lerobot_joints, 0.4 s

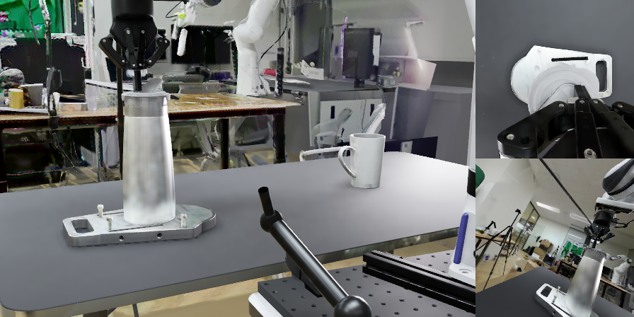R joints 40 20 -1 -95 10 105 36, 450 418 271, -22 1 -98, 2 100 0, 0. Camera -591 623 338, 92 -35 -19, -36 -93 0
{"j1.pos": 40.0, "j2.pos": 20.1, "j3.pos": -0.8, "j4.pos": -94.5, "j5.pos": 9.8, "j6.pos": 105.3, "j7.pos": 36.2, "grip.pos": 0}

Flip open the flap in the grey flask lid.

{"j1.pos": 39.9, "j2.pos": 18.4, "j3.pos": -0.9, "j4.pos": -90.1, "j5.pos": 9.4, "j6.pos": 98.7, "j7.pos": 37.7, "grip.pos": 45}
